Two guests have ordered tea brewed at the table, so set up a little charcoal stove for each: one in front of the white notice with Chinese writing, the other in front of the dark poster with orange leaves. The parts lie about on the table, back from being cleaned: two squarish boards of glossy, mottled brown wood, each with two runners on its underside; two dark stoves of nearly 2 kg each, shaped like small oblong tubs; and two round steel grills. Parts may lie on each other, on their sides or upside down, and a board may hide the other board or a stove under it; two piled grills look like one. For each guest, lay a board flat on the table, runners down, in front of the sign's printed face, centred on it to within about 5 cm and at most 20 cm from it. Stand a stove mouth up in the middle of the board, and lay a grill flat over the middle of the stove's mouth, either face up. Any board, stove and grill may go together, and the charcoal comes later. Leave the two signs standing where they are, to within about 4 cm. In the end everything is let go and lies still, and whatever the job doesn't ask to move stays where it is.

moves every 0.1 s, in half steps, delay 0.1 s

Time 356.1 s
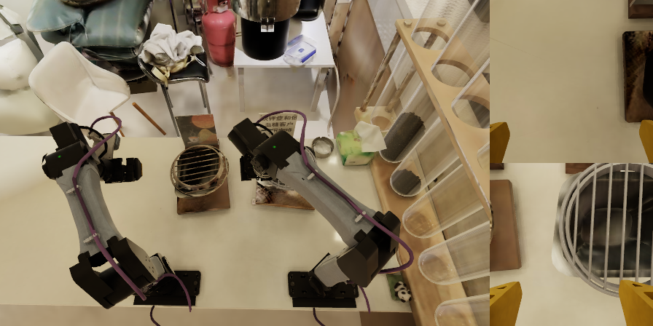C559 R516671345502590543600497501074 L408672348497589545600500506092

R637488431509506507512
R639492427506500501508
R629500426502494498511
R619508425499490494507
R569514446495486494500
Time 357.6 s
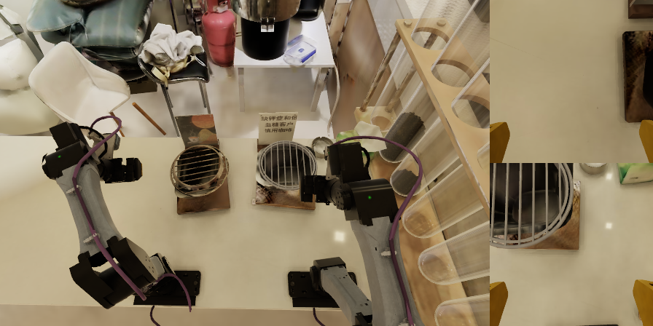C559 R550665330502587550600501496092 L408672348497589545600500506092

R497516492
R497516492
R495516492
R497516492
R497516492
R497516492
R497516492
R497516492
R497516492
R497516492
R497516492
R497516492
R497514494
R498508498
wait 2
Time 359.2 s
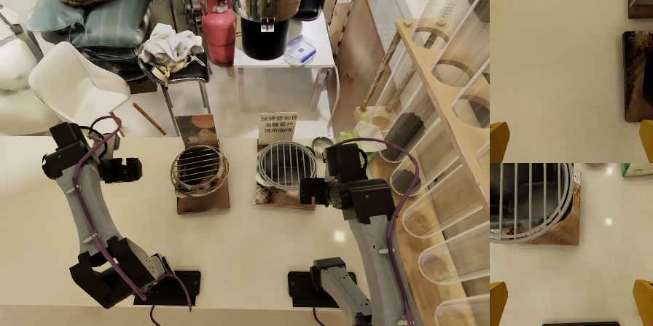C559 R550668329502588547600500496092 L408672348497589545600500506092

hold
hold
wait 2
R498498502
hold
R498498504
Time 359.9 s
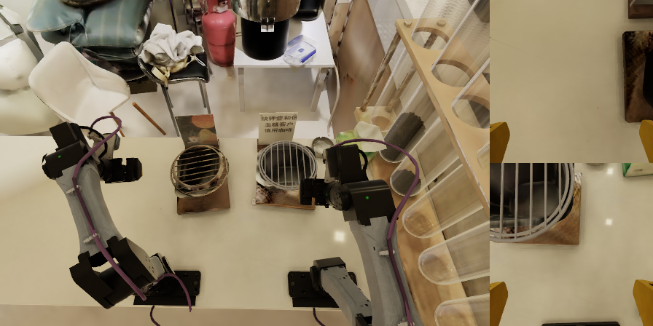C559 R549668329501588547600500497092 L408672348497589545600500506092

R500498504
R500496504
R500496504
R500496504
R500496504
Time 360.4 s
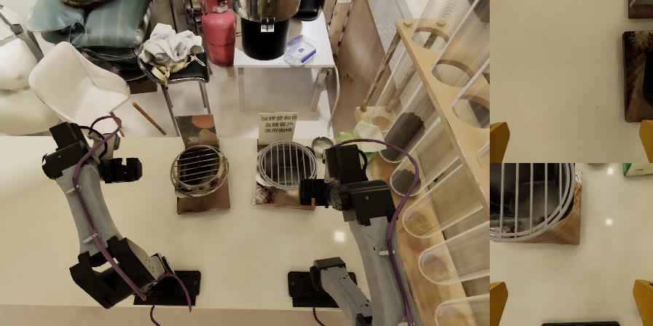C559 R549668329501588547600500497092 L408672348497589545600500506092

done
